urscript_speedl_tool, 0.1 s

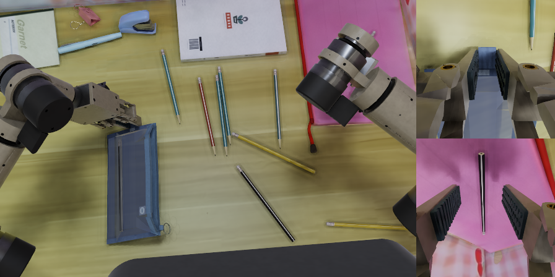R 285 845 446, 23 92 31, -81 0 59, 42. L -157 859 347, 39 91 14, 91 -40 8, 16. Camera 901, 0 94 34, 100 0 0

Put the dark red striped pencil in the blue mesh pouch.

speedl(in_tool([0.023, 0.001, 0.031, 0.00, 0.00, 0.00]), a=5) # right
rq_move(190) # right
speedl(in_tool([0.000, 0.000, 0.000, 0.00, 0.00, 0.00]), a=5) # left
rq_move(255) # left
